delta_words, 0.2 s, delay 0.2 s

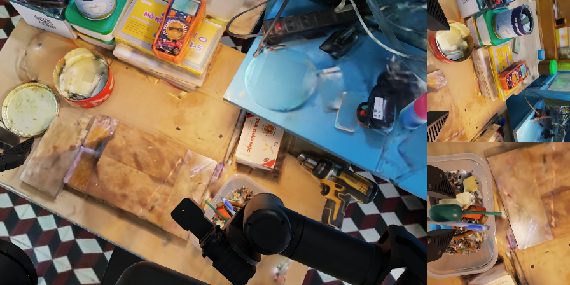R 42 1006 61, 5 97 24, 67 -21 71, 46. L -382 827 261, 56 58 59, 72 1 -70, 108. Camera 1108, 0 97 25, 100 0 0

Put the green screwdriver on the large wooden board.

R right 1 down 20 away 4 tipaway 0 open 1
